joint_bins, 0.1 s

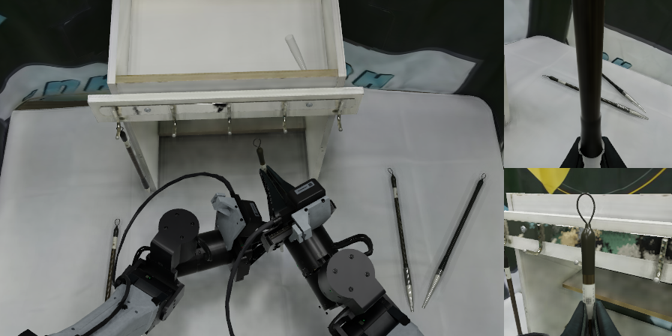R joints 40 84 51 38 10 -1, 378 -22 325, 86 50 10, 50 -87 1, 6. L joints -32 103 51 36 39 -6, 347 -40 164, 30 -93 -21, -90 -35 27, 12. Camera 79 3 1058, 39 0 -92, -1 -100 0

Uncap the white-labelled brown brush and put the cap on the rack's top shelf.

128 128 128 128 128 128 0 127 134 124 139 127 127 0
